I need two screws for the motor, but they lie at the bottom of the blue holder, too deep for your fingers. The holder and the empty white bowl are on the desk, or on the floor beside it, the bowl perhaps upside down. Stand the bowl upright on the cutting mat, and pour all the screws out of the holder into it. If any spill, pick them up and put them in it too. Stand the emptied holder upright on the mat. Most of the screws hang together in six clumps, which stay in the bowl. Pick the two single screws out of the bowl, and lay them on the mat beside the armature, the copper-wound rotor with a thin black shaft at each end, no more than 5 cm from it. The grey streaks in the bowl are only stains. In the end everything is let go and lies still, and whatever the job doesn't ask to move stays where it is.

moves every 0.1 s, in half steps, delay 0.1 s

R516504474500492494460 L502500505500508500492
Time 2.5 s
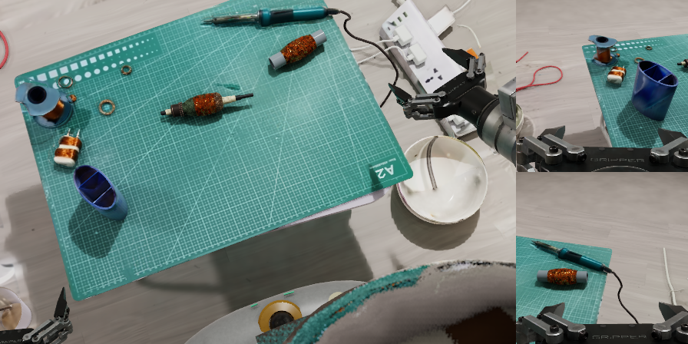C574 R562735358454556569583498556104e608683216 L419739273495559580600497508103e459657138

R532510448498482489460 L505498508497516501492
R543514435497478484460 L503498510497520501493
R527508461499488491468 L500498506499512502500
R525510460499488491481 L498500506499512502500
R530512447498480489490 L505500510499516502500
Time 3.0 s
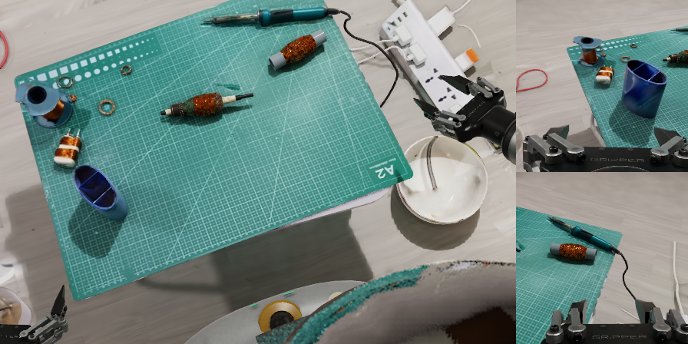C574 R568737347451561562575493566052e616676212 L420738274505560580600497496096e452656139

R543518435497478484500 L502498511499520502500
R543524437497478484500 L505498510497520501500
R538530437497478484500 L503500510497520503500
R539532442497480484500 L504498512497520501500
R537538441497480486500 L505500510497520501500
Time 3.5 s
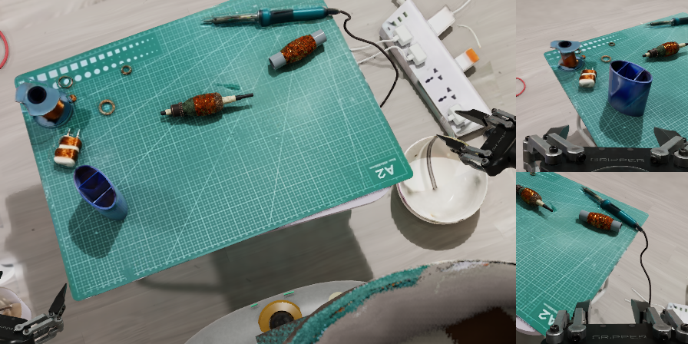C574 R577741333448568552559485579046e626665208 L422737277517562577598499479096e442655142

R538544444497478486500 L504498512499520502500
R540546444497478486500 L505498510499520502500
R524530464497488490500 L500502506497510501500
R521536465497488490500 L500502506497512501500
R525546460498482489500 L507500509497518501500
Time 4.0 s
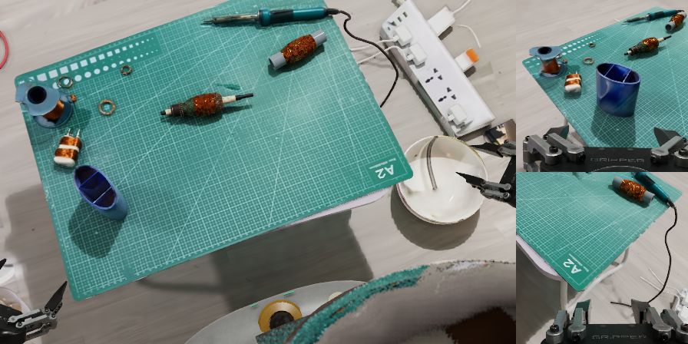C574 R585750322448574543543480588046e632658207 L423737279528563573594499465096e432654147

R534554455497480486500 L502498511499520504500
R531560462497478484500 L505498510499520502500
R531564469497478484500 L505500510497520501500
R528562476497480486500 L502500511497518501500
R525564484497480486500 L502498511499520502500
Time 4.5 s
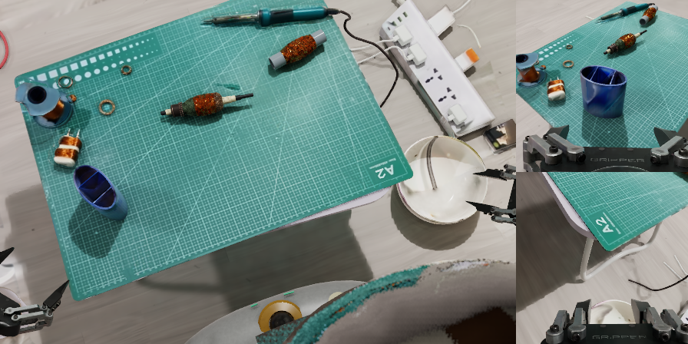C574 R592763313450581532523477595046e636657212 L424736281539564566586500450096e422653153

R524570492499478487500 L505500510497520501500
R523570496499480487500 L502500511497520503500
R524572498497480486500 L503498510499520504500
R521572501497480486500 L503498510499518502500
R522574504499480487500 L503500510497518501500
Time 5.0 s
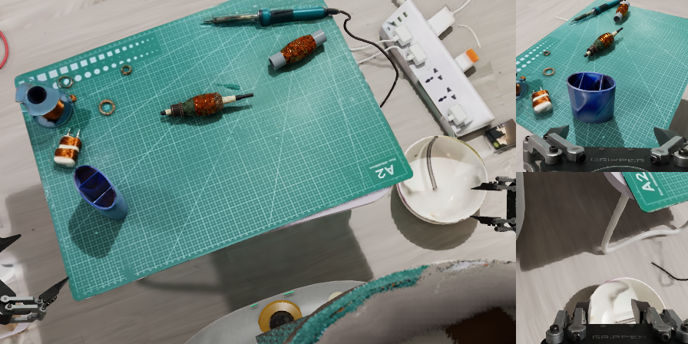C574 R597780311456587521501477597046e637661223 L426736283549566557576500435096e414652160

R513546500499488491500 L500500506497512501500
R515546499497488490500 L499500508499512502500
R520560503498482489500 L504500508499516502500
R520568503498482489500 L502498511499518502500
R516548502499488491500 L499498508499512502500
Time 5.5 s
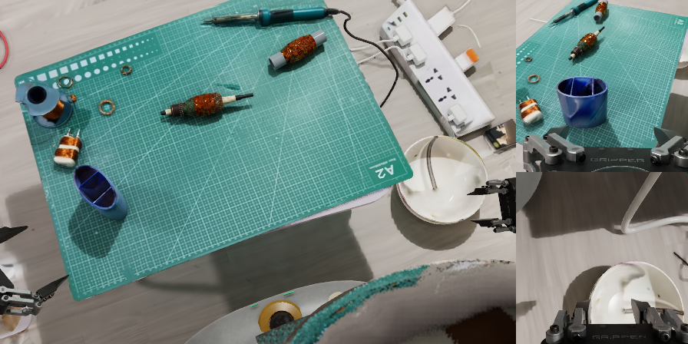C574 R601795312462591514484479596046e635667233 L427735285556567549566500425096e409653167

R513538500498490493500 L500500506497510501500
R511536500498490493500 L503502503497510501500
R508534501498492493500 L500500506499510502500
R507528498500494496500 L499500504500508500500
R504524500500494496500 L499500504
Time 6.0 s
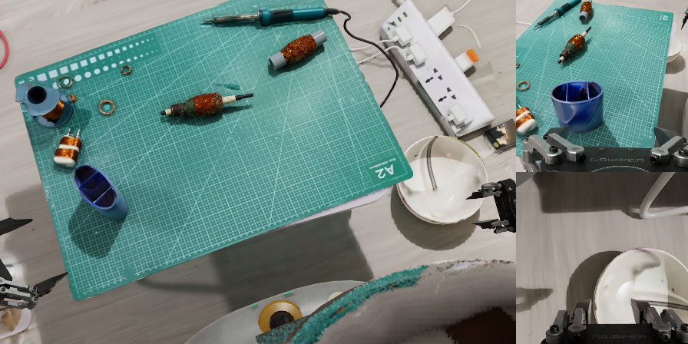C574 R604804312467594510474481595046e632671239 L428735287560568543559499419096e406654172

R507520498500494496500 L499500504499504502500
R504516501
R504516500499496497500 L499500502500504500500
R503518497 L500502500498504499500
R503516499499496497500 L499500502497504501500
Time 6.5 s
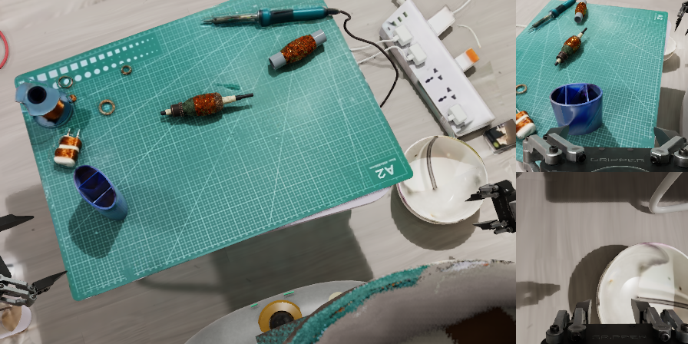C574 R605808312469595508469482593046e631673242 L428735287561568541556499417096e405654174

R503510497
hold
hold
hold
R500532500
R499560502
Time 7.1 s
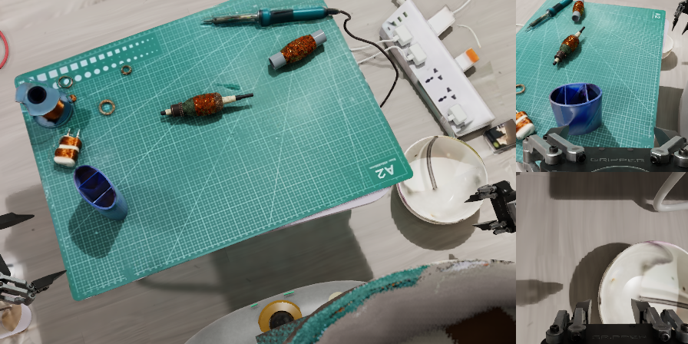C574 R606810313470595508467482593046e629674244 L428735287561568540555499417096e405654175

R499564497
R505564498498502499485
R506570500500500500485
R505562498498500499489
R508544495
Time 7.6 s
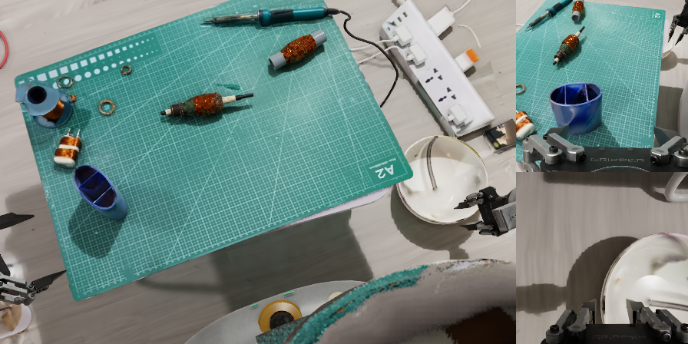C574 R605826313469595508467481592033e619682254 L428735287561568540555499417096e404654176

R510530497
R507516498
R501506496
R501500498500502500469
R503500499500502500469
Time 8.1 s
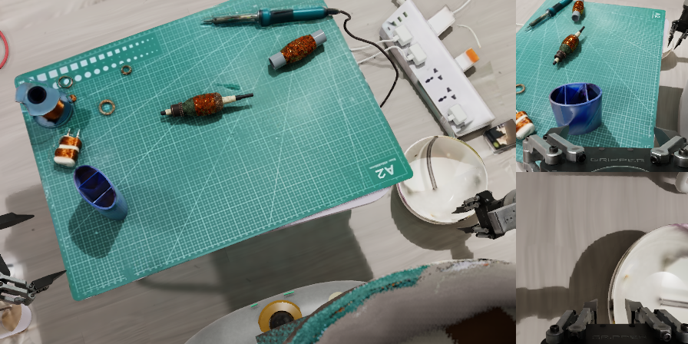C574 R605831313470595507467482593027e614685260 L428735287561568540555499417096e404654176

R503500499500500500479
R502500501500500500493
R501500503500500500493
R501500503500500500493
R499470502 L504500508501514509490
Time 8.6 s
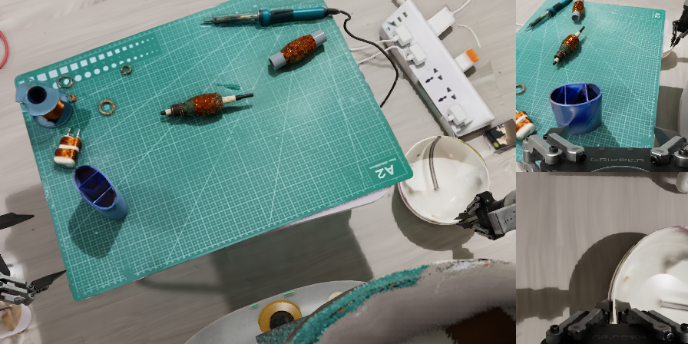C574 R606832312470595507467483593008e615684259 L428735287561568540555499417096e404654176

R499440502 L507500515503526516490
R497446507e556466463 L506494519504520512492
R489444517e551464477 L507494515503516510500
R487434512 L508498512502518511500
R492422510 L508494518504520512500e482492530
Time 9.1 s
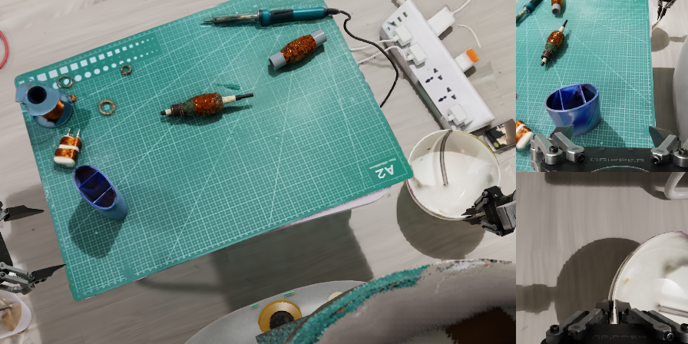C574 R606820312471595507468484593009e624678252 L428735289559575530541505409086e402655182

R493444514 L508494514504514508500e483488522
R490444515 L505498510503514510500
R490434509 L507500511501518513500
R495420513 L511494517503522514500
R494442517 L511494515504516508500
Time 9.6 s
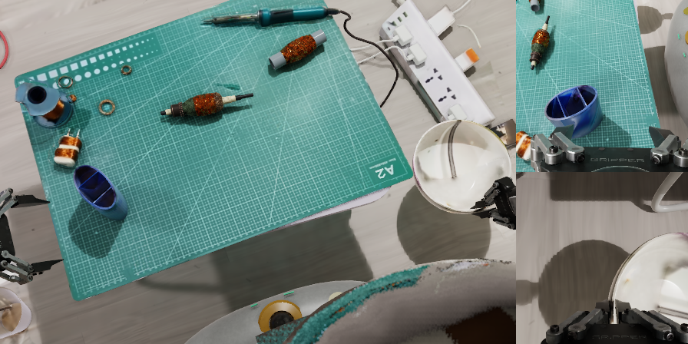C574 R606805313471595506468484593008e634669246 L429735292555581523526510404086e399654188

R491444514 L511496515502514507500e486490525
R492434510 L510498514502518511500e484486530
R494420515 L505496515503522514500
R494442517 L507496511502514507500
R491444512 L510496512502514507500
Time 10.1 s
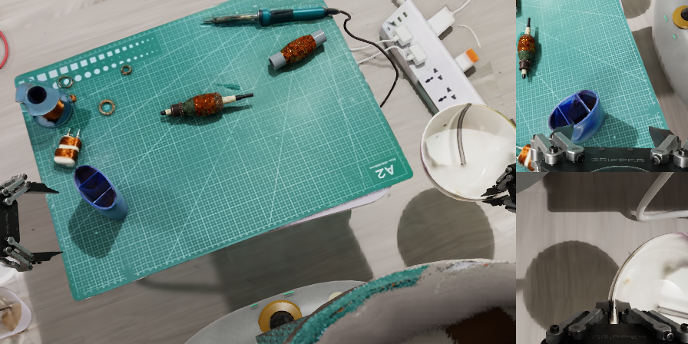C574 R606790316470595507468483593008e642660243 L430735295550585516510513401086e397653195

R493436506 L510498512502518511500e489492530
R495422513 L513496518504522512500e487488536
R494442515 L506498513503516510500
R493444512 L506498513501514509500
R495434509 L512498513502518511500
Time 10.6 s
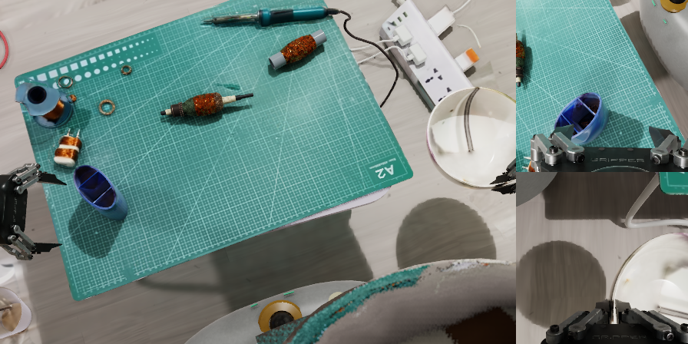C574 R605776317470595507468483593008e647651242 L431735297543590510495514401086e395652201

R494422515 L515496516504522512500e491488535
R493444512 L512496513502516507500e486480527
R486446508 L506496513501516509500
R481436506 L505496515503520514500
R478434513 L513496518503522514500
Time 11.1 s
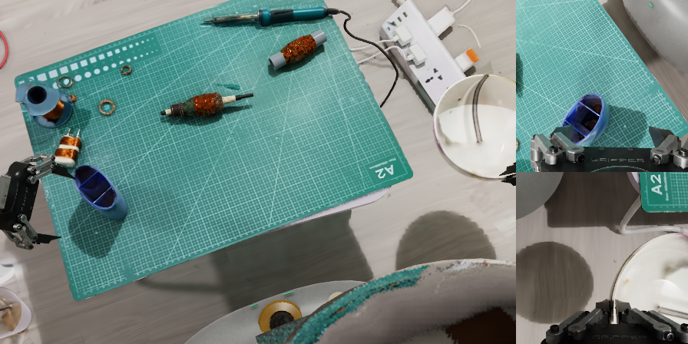C574 R605761318470595506468484593008e651643241 L431734300535594505478513403086e394651208

R462440511 L518496520503526514500e495488543
R451446501 L516496521503528516500e492482550
R455458500 L511496517501522513500
R448470502 L511496515502520511500
R437480498 L511498515501522513500e497486537
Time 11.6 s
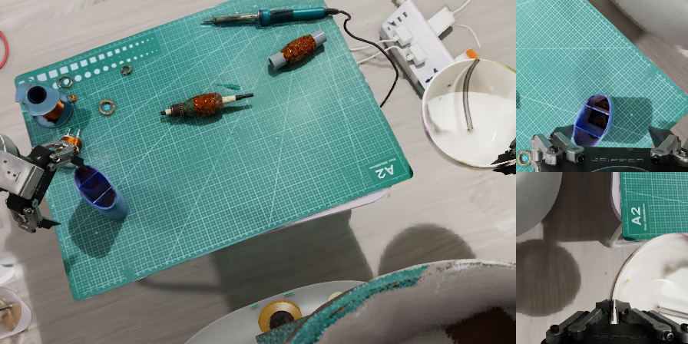C574 R596749319470595507468483593008e652639240 L433734304522597501457510410086e393650218

R429480497 L515496516502522511500e494478538
R427486496 L511496517504522512500
R426494494 L509498516503522514500
R418496491 L514498514501522513500
R442496495 L515498512502516507500e494474532
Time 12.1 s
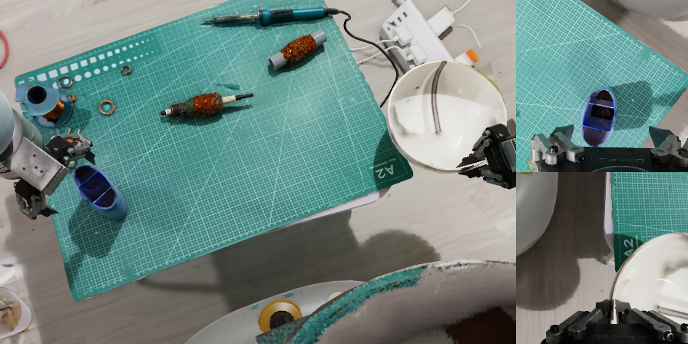C574 R580747317471595507468484593008e651643243 L434733308510600499441505420086e393647226

R441496497 L511500511502514507500e492466533
R434498494 L502502511502516511500
R415494492 L508504514502518511500
R440494495 L512504509500514506500
R442494495 L509528503499508504500e500484523
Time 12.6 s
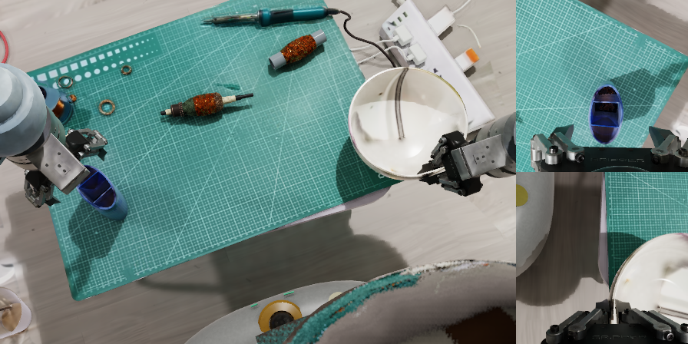C574 R565748315470595506468484593009e647651248 L436734310501600500430501429086e393644232

R434498493 L505552504e501488522
R415496487 L500564500499504502500
R441494493 L500544500
R443494494 L504522495
R435496491 L506506500
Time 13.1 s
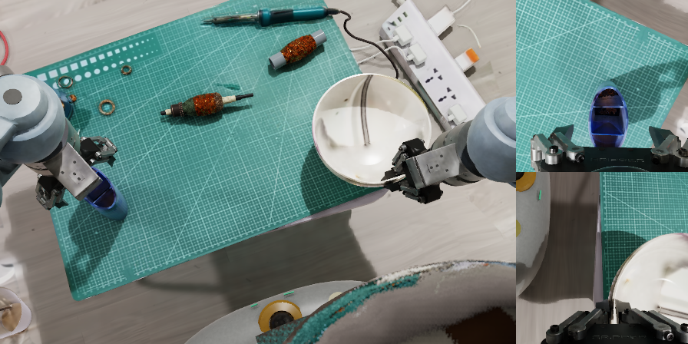C574 R551748312471595507468484593009e642660251 L436744311499600500428499431086e394644236

R416494484 L506502500e496482511
R440494488 L506502500e495478513
R444494490e459546491
R437496487e448556489
R416494479
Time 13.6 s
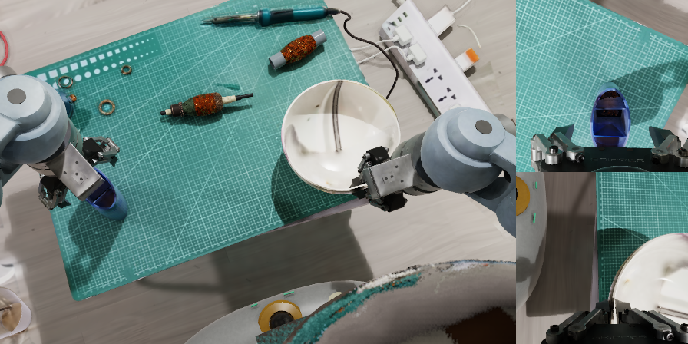C574 R537749309471596507468484593009e633670253 L437744311500600500428500431086e394641237

R443494487
R447494489 Le496480511
R437498485e444546490 Le496478511
R419496478e428554486 L495498502
R442498485
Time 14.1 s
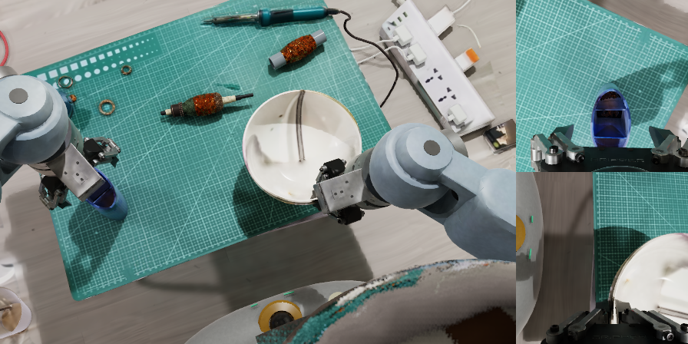C574 R522749304471595507467483593009e621680252 L437744311500600500427500431086e393640239

R448498489
R440500488e440536490
R421496477e422542480
R442496483 Le497482509
R452512486 Le497480509
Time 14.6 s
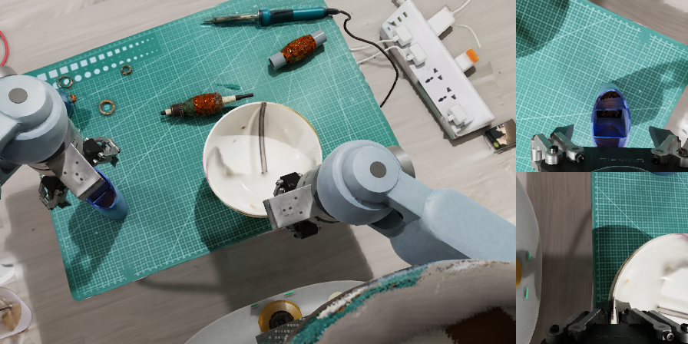C574 R507749299470595507467483593009e607689249 L437744311500600500427500431086e393639239

R447528489e438524471
R448524485e436524461
R473524488
R497530503
R500520506
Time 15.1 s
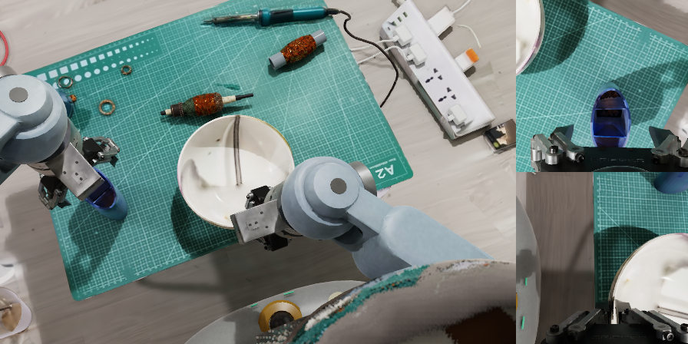C574 R498755296470595507467483593008e596693244 L437744311500600500427500431086e393637240

R499508504e490502486
R500504504503500499523e492502488
R499504504503500499523
R499502502500500500519
R499500497500500500506
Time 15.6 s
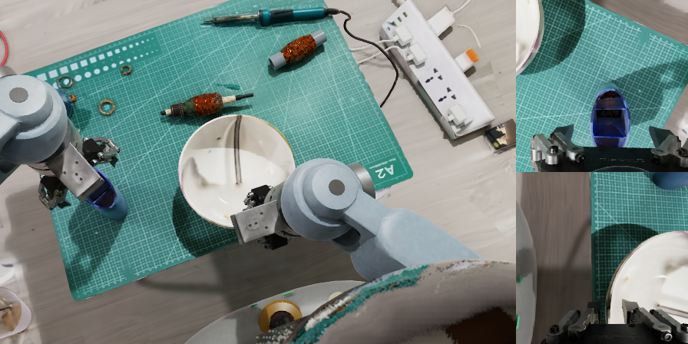C574 R498756297470595508467482593027e595694242 L437744311500600500427500431086e393637240

hold
hold
hold
R508476496
R514456497
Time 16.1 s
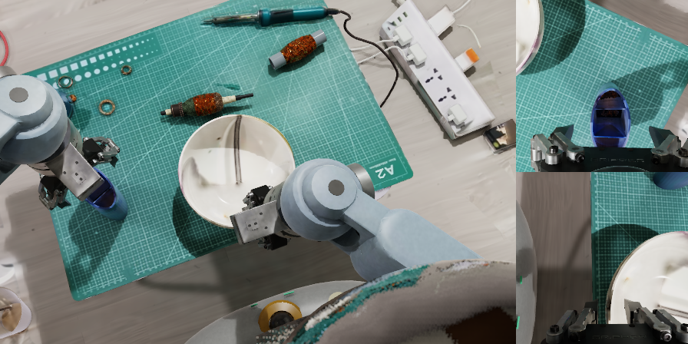C574 R498755297470595508467482593030e595694242 L437744311500600500427500431086e393637240

R515450499499500502500 Le499488508
R512458502e500500487 Le499486508
R509466503e494500483
R505474504500504506540
R505482510499504508540
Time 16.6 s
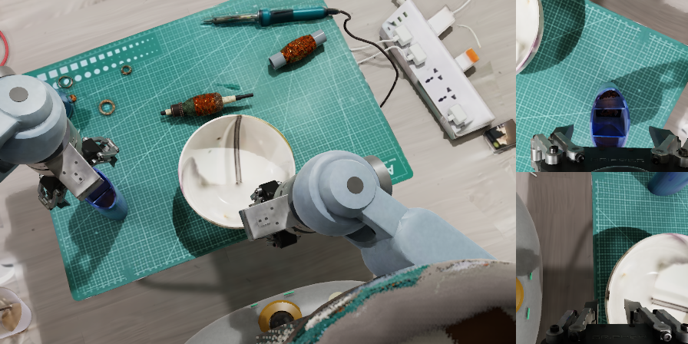C574 R500746297469595507468482593034e596693241 L436744311500600500428500431086e392635241

R506486513499504508540
R506488513499502508522
R507488511498502506511
R507488511498504506500
R505488510500504506500
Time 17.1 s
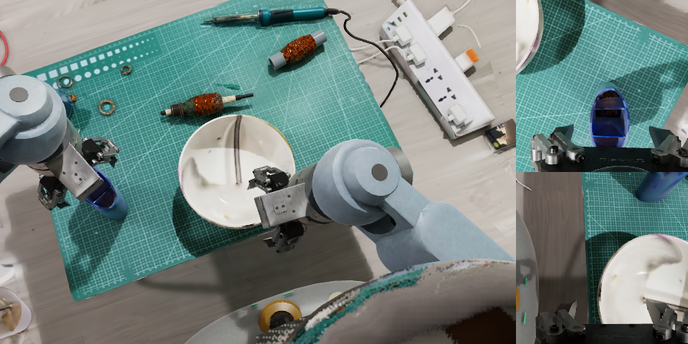C574 R501743299463593506472482594079e598693239 L436744311500600500428500431086e392635241

R505494508 Le500490506
R503498503 Le500490506
hold
hold
hold
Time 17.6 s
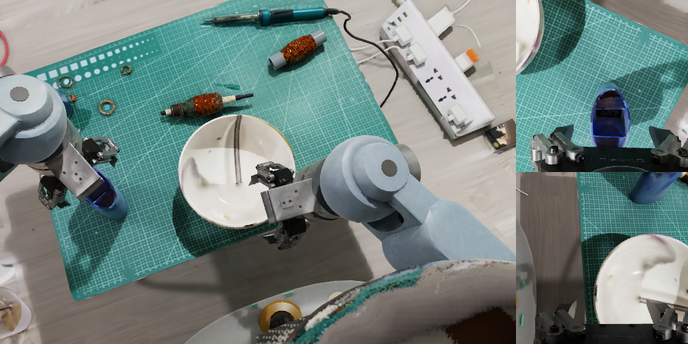C574 R501742300461592507473481595080e598692238 L436744311500600500428500431086e392634242

L501528498
L502558501500498500500
L500554494
L498534493
L498512499
L500506500
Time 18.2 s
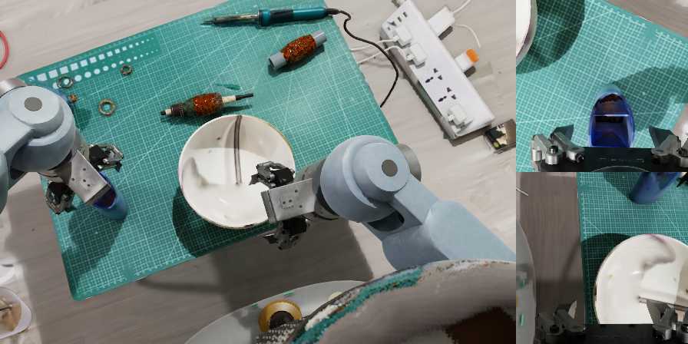C574 R501741300461592507473481595080e598692238 L437753311500600500428500430086e394637243

L500502500500500500460
L501502498500500500460
L501502498500500500460
L501502498500500500460
L501500498500500500460
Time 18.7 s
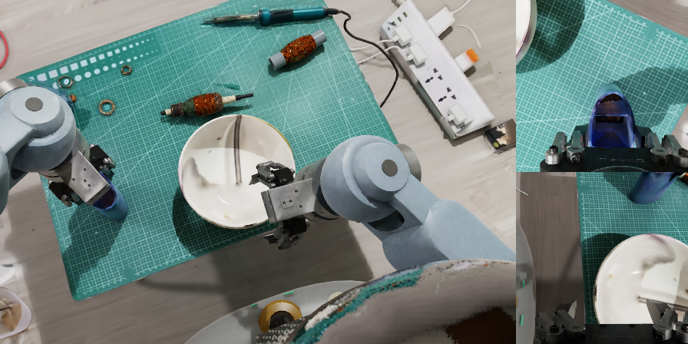C574 R501741300461592507473481595080e598692238 L436753311500600500428500430049e394638243

L501500498500500500460
L501500498500500500460
L501488498
L500476500
L499442502
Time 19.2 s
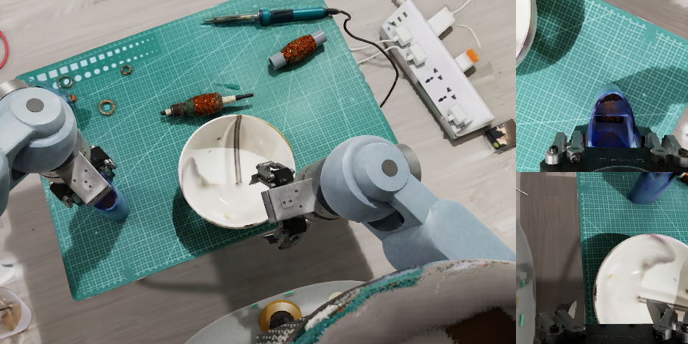C574 R501741300461592507473481595080e598692238 L437752311500600499428500431049e394637243

L498412506
L500434513
L500472511
L497496501
hold
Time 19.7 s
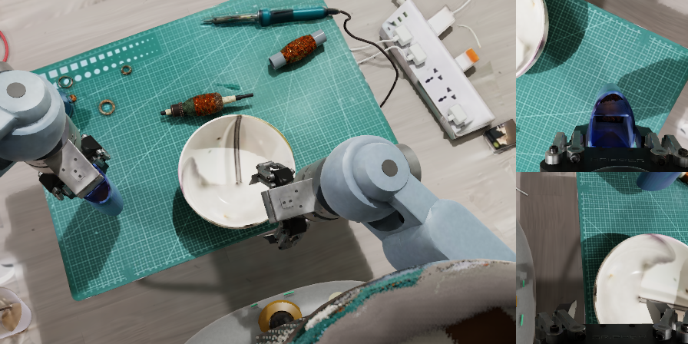C574 R501741300461592507473481595080e598692238 L437741311500600500428500430049e392632241

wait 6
R500492511497504509500 L515474510500492500490
R501484522495506519500 L530450518500484500490
R505484532494510521500 L543436529503482499490
R505486534493512523500e520492492 L547438528502482501490
R504490536493512523500e524490498 L547442528502482501490
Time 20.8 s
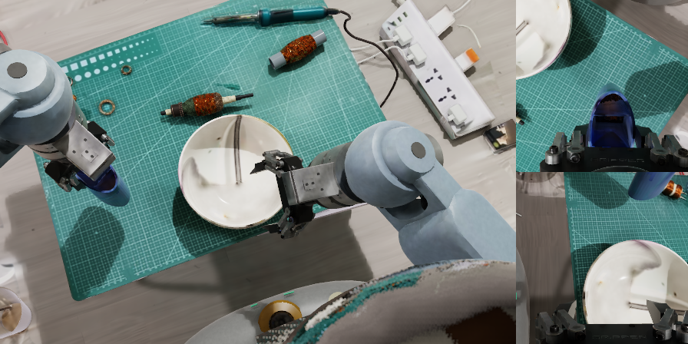C574 R501738304449586506480482596080e599692235 L442732313499600499437499422049e393631244

R511496534495510519500 L547448528503484499490e512468541
R507494533494510521500 L551460530503484499490e518466549
R504492536493512523500 L553470535501482503490
R505494534492510521500e516494502 L553478528500484500490
R506494530492510521500e522492508 L555488531500484500490
